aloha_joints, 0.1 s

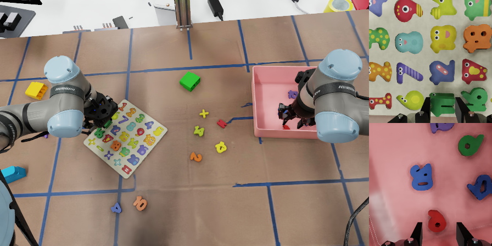R joints 78 -75 121 -136 -90 7, 499 -347 54, 0 0 -100, -33 -95 0, 43. L joints -83 -114 -111 -44 90 134, 559 306 27, -1 0 -100, -79 61 1, 33. Camera 186 -21 808, 41 4 -91, -4 -100 -6
[-1.457, -1.997, -1.943, -0.774, 1.579, 2.346, 0.37, 1.356, -1.317, 2.111, -2.374, -1.573, 0.118, 0.49]

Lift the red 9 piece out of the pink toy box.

[-1.458, -2.000, -1.947, -0.768, 1.579, 2.345, 0.00, 1.359, -1.299, 2.120, -2.399, -1.573, 0.120, 0.49]
